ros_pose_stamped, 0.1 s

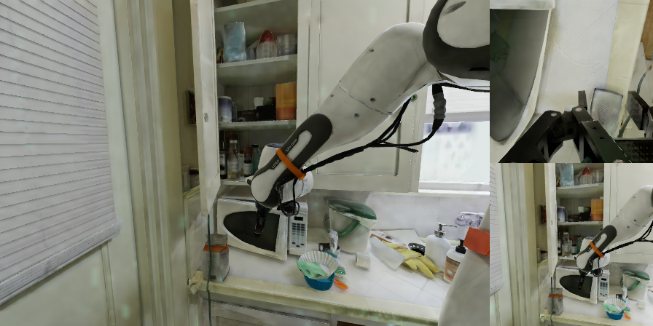R 542 -3 223, 36 -4 -93, -71 63 -30, 46. Camera 14 369 550, 85 -51 -11, -52 -86 -1
pose: {position: {x: 0.5416, y: -0.0031, z: 0.2232}, orientation: {x: -0.418, y: 0.890, z: -0.095, w: 0.155}}
gripper: {position: 0.0456}

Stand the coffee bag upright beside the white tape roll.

pose: {position: {x: 0.5760, y: 0.0258, z: 0.2173}, orientation: {x: -0.423, y: 0.885, z: -0.007, w: 0.195}}
gripper: {position: 0.0460}
